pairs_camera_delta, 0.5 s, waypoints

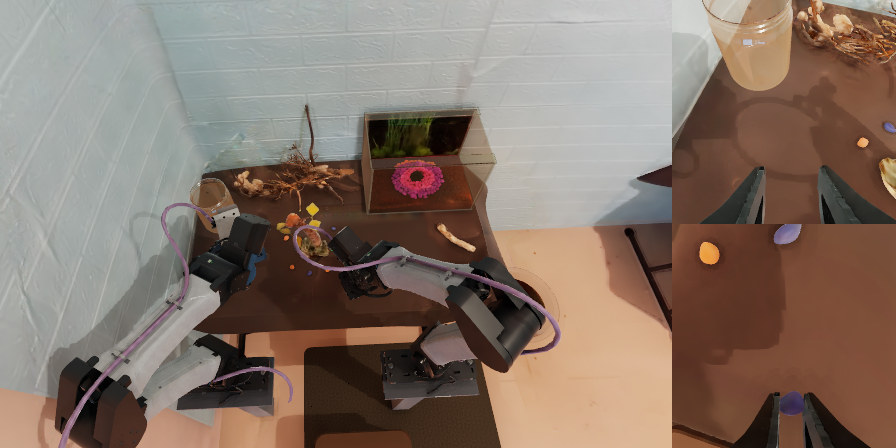R 58 142 940, -6 26 96, 89 -42 17, 12. L -223 39 870, -25 -25 93, 93 -34 16, 27. Camera 930, -2 -52 -85

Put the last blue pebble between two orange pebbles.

R: position x=-145 y=-33 z=+7 rotation rx=+36.0 ry=+23.1 rz=+1.0 grip=-12 | L: position x=-88 y=-56 z=-41 rotation rx=-21.0 ry=+10.1 rz=+10.2 grip=+1
